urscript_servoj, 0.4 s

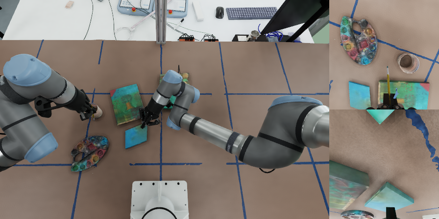R joints 33 -26 31 -25 156 129, 386 88 46, -56 49 -67, -65 -76 0, 0. L joints -44 -107 -120 -86 -120 -170, 415 288 212, 3 -8 -100, 94 33 0, 5. Camera 194 -4 829, 34 -2 -94, -1 -100 2
servoj([0.5736, -0.4454, 0.5466, -0.4310, 2.7148, 2.2565]) # right
rq_move(255) # right
servoj([-0.7625, -1.8697, -2.0961, -1.5090, -2.0908, -2.9636]) # left
rq_move(241) # left

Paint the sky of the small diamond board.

rq_move(254) # right
servoj([-0.7472, -1.8724, -2.1078, -1.4915, -2.0759, -2.9718]) # left
rq_move(255) # left
